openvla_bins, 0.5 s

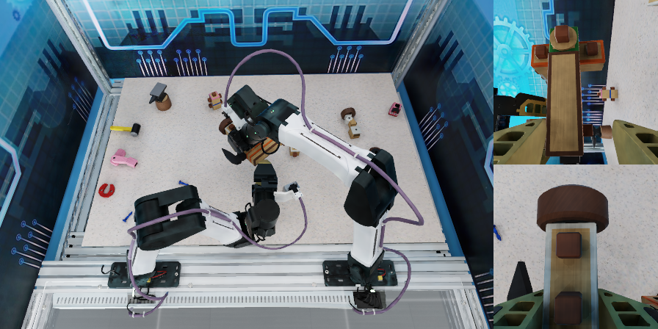R -16 -73 889, -31 9 95, 77 -56 31, 32. L 50 9 886, 3 -86 51, 2 51 86, 49. Camera 933, -2 -49 -87

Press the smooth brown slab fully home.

128 128 128 128 128 127 49 129 128 128 128 128 128 136
